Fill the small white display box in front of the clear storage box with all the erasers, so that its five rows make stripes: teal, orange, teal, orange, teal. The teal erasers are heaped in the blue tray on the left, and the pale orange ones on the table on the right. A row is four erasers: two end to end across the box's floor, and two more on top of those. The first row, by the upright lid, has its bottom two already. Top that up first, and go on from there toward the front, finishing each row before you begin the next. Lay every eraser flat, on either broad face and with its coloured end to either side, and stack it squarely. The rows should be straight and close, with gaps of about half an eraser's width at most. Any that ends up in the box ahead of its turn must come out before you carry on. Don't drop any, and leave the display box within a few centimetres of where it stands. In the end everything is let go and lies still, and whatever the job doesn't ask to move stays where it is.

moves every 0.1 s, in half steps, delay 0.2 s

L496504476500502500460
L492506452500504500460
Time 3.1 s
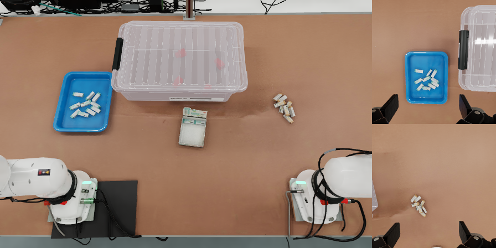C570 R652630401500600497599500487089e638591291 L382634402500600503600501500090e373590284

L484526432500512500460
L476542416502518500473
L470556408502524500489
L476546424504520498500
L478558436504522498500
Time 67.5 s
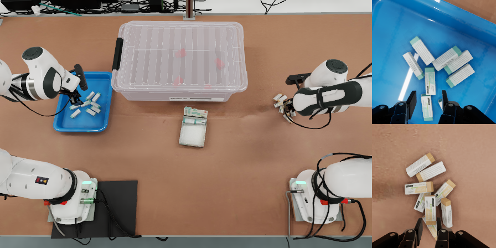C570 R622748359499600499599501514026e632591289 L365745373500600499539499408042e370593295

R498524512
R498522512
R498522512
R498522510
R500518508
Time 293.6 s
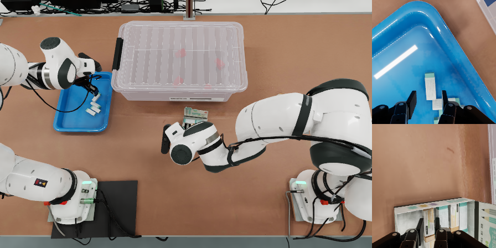C570 R497753330504588547512453588021e582613292 L379745383502600499582498443042e375595301

R580412472490496494500
R610428476486492492500
R598448484488492492500
R600460484486490494500
R600466480484488494500
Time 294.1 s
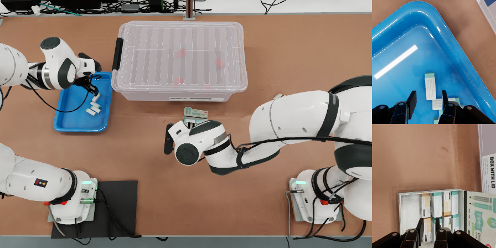C570 R502742327503589545511455589021e590606289 L379745383502600499582498443042e375595301

R608468476482488494500
R592470480484490494500
R594466484486488496500
R598466486484486496500
R606466488482484496500
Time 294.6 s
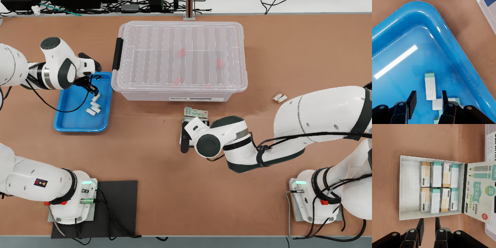C570 R518739326503593538505462592021e602598287 L379745383502600499582498443042e375595301

R590468492486488496500
R592468502488488498520
R592472508488486498520
R600474514484484498519
R586476516488488500505
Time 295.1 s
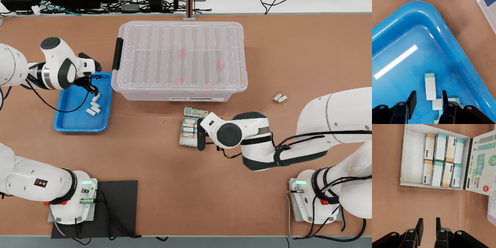C570 R533737326503595530498470595030e613593282 L379745383502600499582498443042e375595301

R586478524488488500500
R586478528488488502500
R592482532484486502500
R576482528488488502500
R576482532488486502500
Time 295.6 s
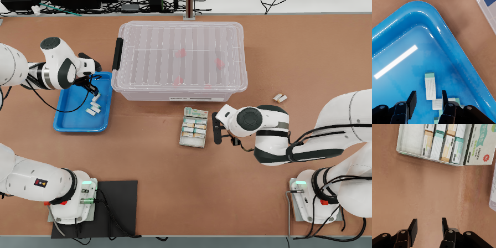C570 R548736330503598522491479597042e621591279 L379745383502600499582498443042e375595301

R574484534488486502500
R580486540486484504500
R568486534488488504500
R568486536488488504500
R568488538486486504500
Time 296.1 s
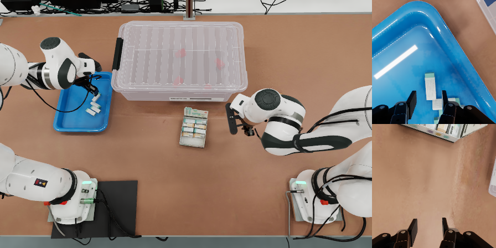C570 R562736338503599514484487598042e627590278 L379745383502600499582498443042e375595301

R574488544484484504500
R562488536486486504500
R564490538486486504500
R562490540486486504500
R568492548484484504500
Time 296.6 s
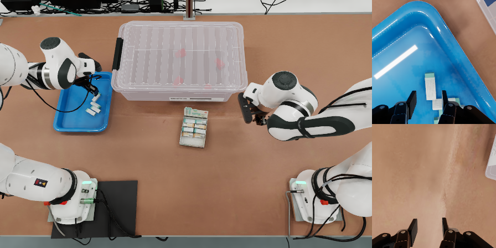C570 R574736348501600507477493597042e630590280 L379745383502600499582498443042e375595301

R554492542488488502500
R552494548490488502500
R552498552492486502500
R558504560492484502500
R550506552492486500500
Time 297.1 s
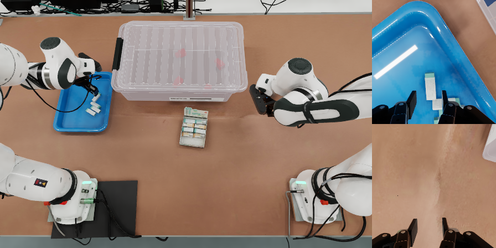C570 R586736356499600503471497596042e633590282 L379745383502600499582498443042e375595301

R552508556492486500500
R554510558492486500500
R558510564494484500500
R566510568494482500500
R568512572494480502500
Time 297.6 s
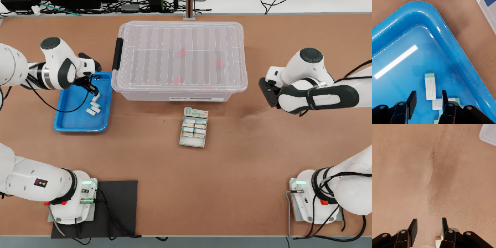C570 R597737365499600502464498593042e632590286 L379745383502600499582498443042e375595301

R550510558494482502500
R548512556494482502500
R546514554494480502500
R546514554494476502500
R546516554494476502500
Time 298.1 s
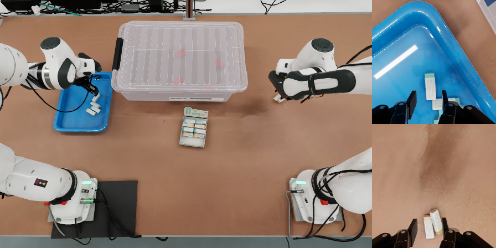C570 R609738376499600501455498589042e629592292 L379745383502600499582498443042e375595301

R542516550494476502500
R536516544494476502500
R522512532494480502500
R516512528494482504500
R510512524496482504500
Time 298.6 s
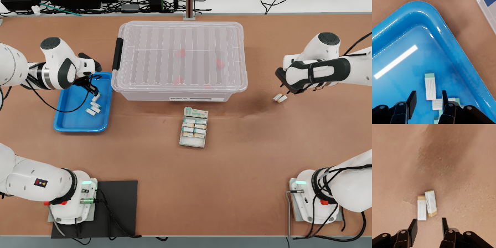C570 R619741384500600501444499583042e627594299 L379745383502600499582498443042e375595301

R506510520496484506500
R506512518496484506500
R504512518496484506500
R502512520496482504500
R498510516496486504500
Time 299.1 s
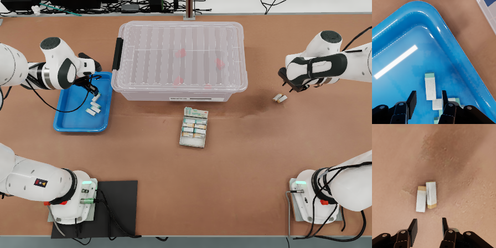C570 R622743387500600500437500577042e626596302 L379745383502600499582498443042e375595301

R494514514496488504500
R492516512496490506500
R492516512498492506500
R492512512498492506500
R492506512498494504500
